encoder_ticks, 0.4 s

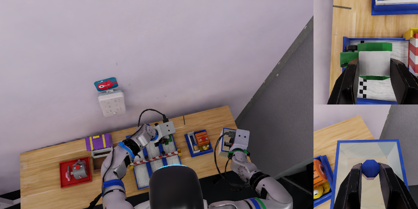R joints -14 -76 45 -7 93 0 -34, 302 -293 126, 74 -20 -64, -25 -97 2, 20. L joints -69 20 -69 37 -30 32 -33, 346 -6 97, 23 -47 -85, -96 -25 -13, 34. Camera -32 31 1159, 44 -1 -90, -5 -100 -1
1884,1178,2557,1963,3103,2043,1659,20,1259,2270,1266,2471,1702,2413,1672,34

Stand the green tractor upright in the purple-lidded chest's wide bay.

1820,998,2465,1768,3259,2151,1620,0,1417,2463,1450,2013,1536,2558,1904,0
